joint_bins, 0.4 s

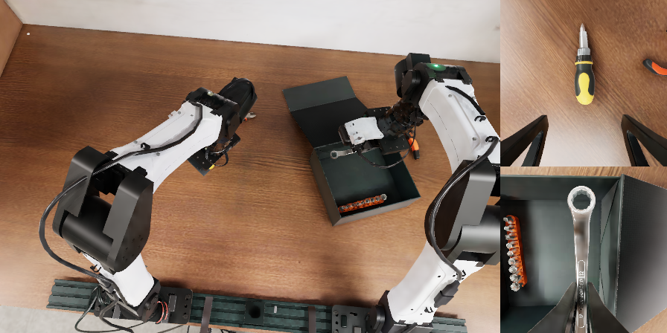R joints 0 114 95 -72 -14 -110, 378 -207 112, -2 23 -97, 94 34 6, 9. L joints -25 104 76 -58 -16 -78, 335 153 91, 17 23 -96, 81 -59 0, 71. Camera 8 32 803, 39 3 -92, 10 -100 1

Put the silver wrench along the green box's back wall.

128 128 128 128 128 128 0 128 130 124 133 129 128 193
